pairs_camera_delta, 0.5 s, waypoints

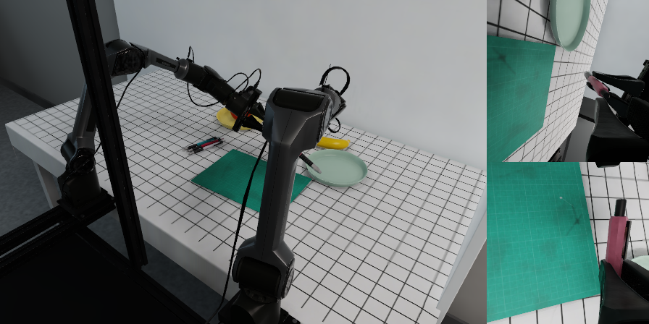R 140 -41 1026, -27 41 87, 68 -56 48, 13. L 66 -104 1053, 80 60 -9, 45 -69 -56, 24. Camera 668, 1 -83 -56

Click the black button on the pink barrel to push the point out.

R: position x=+0 y=+0 z=+0 grip=-13 | L: position x=+9 y=+8 z=-3 rotation rx=+0.0 ry=+0.1 rz=+0.0 grip=-24
